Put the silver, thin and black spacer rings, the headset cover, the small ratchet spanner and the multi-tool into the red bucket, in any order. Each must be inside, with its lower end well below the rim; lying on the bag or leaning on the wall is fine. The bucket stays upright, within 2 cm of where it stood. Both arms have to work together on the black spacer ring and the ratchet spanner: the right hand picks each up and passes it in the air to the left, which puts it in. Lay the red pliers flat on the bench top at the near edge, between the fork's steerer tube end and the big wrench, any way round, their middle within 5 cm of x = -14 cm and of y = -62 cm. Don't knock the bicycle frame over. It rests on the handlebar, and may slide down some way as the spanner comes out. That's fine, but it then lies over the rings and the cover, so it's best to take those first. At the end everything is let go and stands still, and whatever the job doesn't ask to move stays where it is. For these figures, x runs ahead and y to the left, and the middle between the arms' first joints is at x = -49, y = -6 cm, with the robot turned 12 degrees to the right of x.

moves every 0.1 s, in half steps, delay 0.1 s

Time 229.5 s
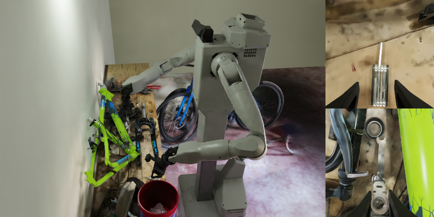C534 R436799657502600491405499468021e505749746 L482820546449585511523501597045e610740514

R498490478506490497490 L508508505e488476483
R501500486509490495490 L500498496
R503506488511492495490e471466485 L487488491
R506500478508490497490e467460485
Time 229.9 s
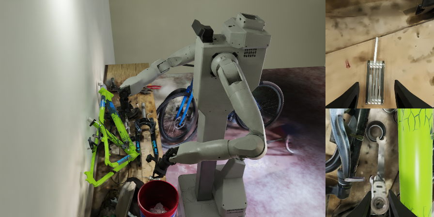C534 R436799653505600498408504462021e499745740 L483821546450585512523500597045e609738513

R498490480506492497490 L508508505e491482487
R492484481504494498490 L506506503e489480487
R499494486504494496490
R505498490e484476496 L492492495
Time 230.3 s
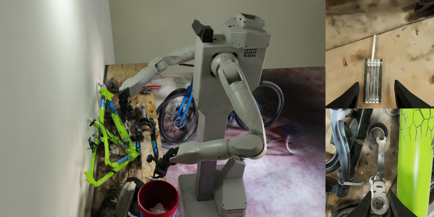C534 R436799650507600504410508458021e494740737 L484822547450586512523500597045e608736511

R505500494e488480503
R498492500 L506506505
R492486499 L504504502
R498494502
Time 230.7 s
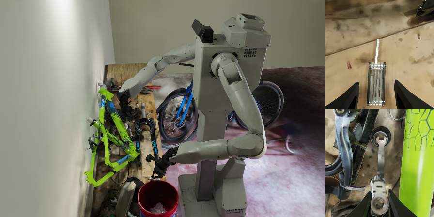C534 R437799649508600505411509456021e493737736 L483821547450586512523500597045e608736511

hold
hold
hold
hold
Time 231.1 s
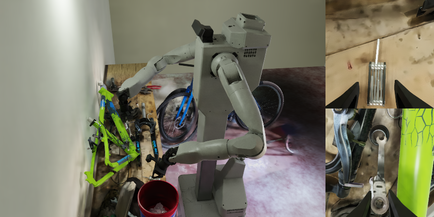C534 R436799649508600505411509456021e493737736 L483821547449585512523500597045e608735511

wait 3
R504512504 L496516500500502498500
R507526511 L494534499500506498500
R507534511 L492536497
R509540507e501498506 L492532499500502500500
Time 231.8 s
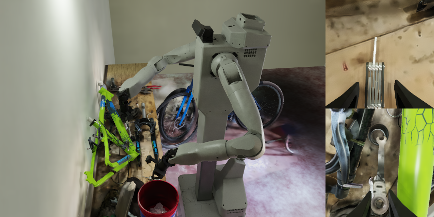C534 R436800650507600504410508457021e493737737 L483825547451586513525500597045e606737512

R506528501e494488503 L494526503
R498508502 L495522506
R485494513500498502490 L498512504500500500467e492502499
R482498524500496502490 L500506502500500500467e492496495
